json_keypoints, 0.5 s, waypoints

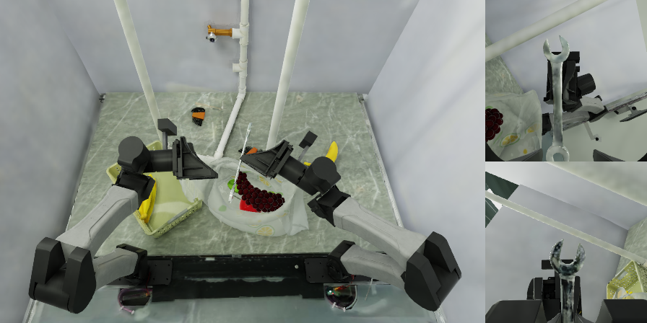R 219 -13 307, 54 83 16, 41 -8 -91, 14. L 176 71 301, 2 -100 7, -43 5 90, 61. Camera -177 18 953, 52 -3 -86, -2 -100 3
{"right": {"points": [154.2, -112.5, 287.7, 211.8, -11.8, 323.0, 225.7, -14.7, 291.6]}, "left": {"points": [173.8, 190.4, 293.3, 159.1, 72.8, 337.8, 193.6, 68.7, 264.6]}}

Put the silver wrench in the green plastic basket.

{"right": {"points": [152.7, -113.7, 298.2, 212.3, -14.3, 331.0, 221.1, -15.6, 312.6]}, "left": {"points": [173.8, 190.4, 293.3, 159.1, 72.7, 337.7, 193.5, 68.7, 264.6]}}
